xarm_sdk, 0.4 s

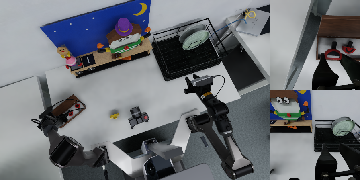R 217 -291 269, 88 1 -47, 2 -100 2, 35. L 260 469 45, 16 6 -98, 39 -92 0, 43. Camera 23 72 1080, 26 -8 -96, -32 -95 0
right.set_servo_cartesian([217.2, -291.1, 268.7, 177.9, -61.8, 2.8])
right.set_gripper_position(290)
left.set_servo_cartesian([260.2, 468.6, 45.4, 179.7, -9.9, 23.1])
left.set_gripper_position(357)

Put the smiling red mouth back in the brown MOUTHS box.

right.set_servo_cartesian([217.2, -291.2, 268.7, 177.9, -61.9, 2.8])
right.set_gripper_position(289)
left.set_servo_cartesian([261.7, 469.5, 37.6, 180.2, -10.3, 23.5])
left.set_gripper_position(0)
